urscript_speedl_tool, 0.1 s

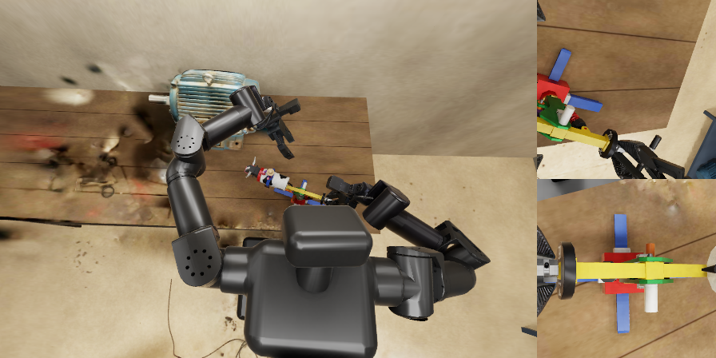R 267 999 203, -31 94 10, 37 2 93, 21. L 108 913 392, 56 72 -42, -8 -46 -88, 103. Camera 1179, 0 96 29, 100 0 0

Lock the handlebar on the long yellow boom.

speedl(in_tool([0.000, 0.000, 0.000, 0.02, -0.01, 0.01]), a=5) # right
rq_move(164) # right
speedl(in_tool([0.000, 0.000, 0.000, 0.00, 0.00, 0.00]), a=5) # left
rq_move(0) # left
